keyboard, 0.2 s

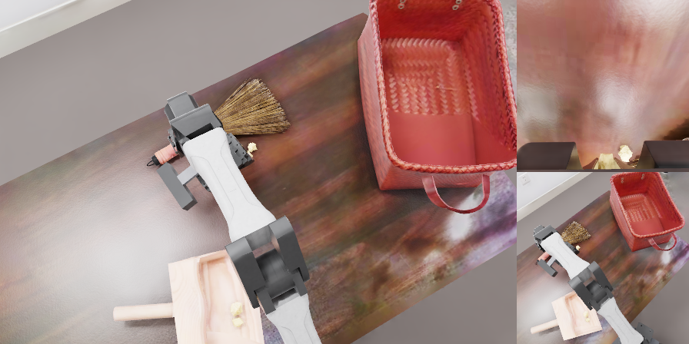R -21 965 371, 24 97 10, -57 6 82, 16. Camera 1005, 0 94 33, 100 0 0

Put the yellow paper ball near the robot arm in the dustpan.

> a1 w1 x3
